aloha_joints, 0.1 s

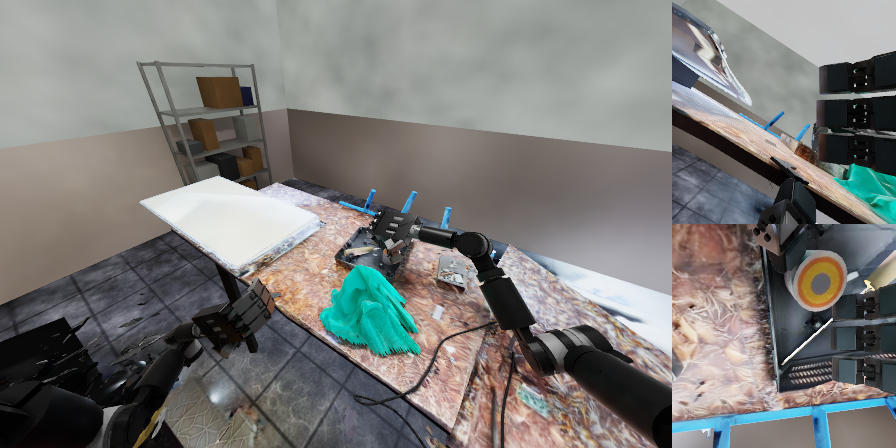R joints 143 -59 -105 -68 61 51 -65, 682 -208 46, 16 -46 -87, -98 -18 -9, 56, tips -110 -60 135, -119 -125 137, -94 -144 136, -69 -160 128. L joints -94 -70 -119 52 -118 -127 4, 478 205 20, 91 -36 -19, 4 -39 92, 33, tips -111 67 130, -102 105 129, -78 123 129, -55 142 122. Torso joints 179. Base. Camera 34 1 601, 83 0 -55, 0 -100 0
[-1.634, -1.230, -2.084, 0.911, -2.058, -2.211, 0.068, 0.29, -0.111, 0.067, 0.130, -0.102, 0.105, 0.129, -0.078, 0.123, 0.129, -0.055, 0.142, 0.122, 2.488, -1.027, -1.830, -1.181, 1.067, 0.885, -1.129, 0.49, -0.110, -0.060, 0.135, -0.119, -0.125, 0.137, -0.094, -0.144, 0.136, -0.069, -0.160, 0.128, 0.179, 0.000, 0.000, 0.000]

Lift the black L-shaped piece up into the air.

[-1.737, -1.170, -1.993, 0.707, -2.002, -2.294, 0.163, 0.28, -0.111, 0.067, 0.130, -0.102, 0.104, 0.129, -0.078, 0.123, 0.129, -0.055, 0.142, 0.122, 2.491, -1.026, -1.829, -1.188, 1.061, 0.899, -1.117, 0.50, -0.110, -0.060, 0.135, -0.119, -0.125, 0.137, -0.094, -0.144, 0.136, -0.069, -0.160, 0.128, 0.179, 0.000, 0.000, 0.000]
